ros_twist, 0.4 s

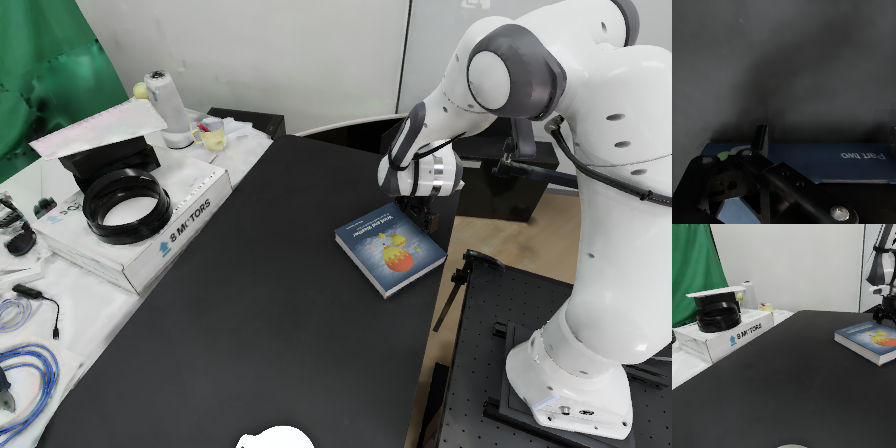R 340 -361 10, 0 1 -100, -81 58 1, 84. Camera 282 406 842, 24 -62 -75, -93 -36 0

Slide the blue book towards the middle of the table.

twist: {linear: {x: 0.024, y: 0.101, z: 0.000}, angular: {x: 0.00, y: 0.00, z: 0.00}}
gripper: {position: 0.084}
